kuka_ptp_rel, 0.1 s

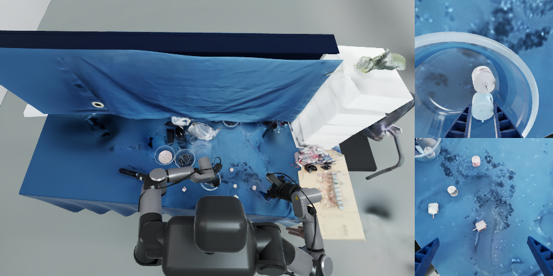R joints 19 -51 -28 -128 101 -82 53, 268 -327 200, 33 37 -87, 74 -68 -1, 101. L joints -66 24 -78 -82 -110 -68 -132, 297 -18 40, -7 -13 -99, -49 -86 15, 23. Camera 72 7 1363, 38 1 -92, 1 -100 0

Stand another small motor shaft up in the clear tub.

L: PTP_REL {A1 0.02, A2 -0.38, A3 -0.01, A4 0.76, A5 0.03, A6 0.19, A7 0.42}
L: GRIP(14.1)
